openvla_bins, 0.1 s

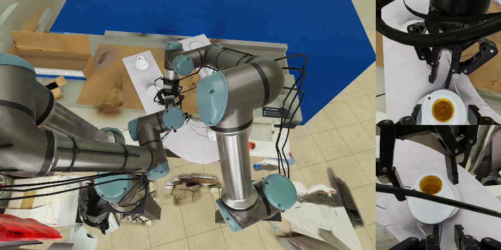R -93 -76 1063, -11 84 54, -98 -17 7, 25. L -78 -35 1005, -10 -4 99, 99 -13 10, 66. Camera 942, 2 -46 -89

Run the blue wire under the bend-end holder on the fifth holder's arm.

128 128 128 128 128 128 69 128 126 124 128 128 128 193
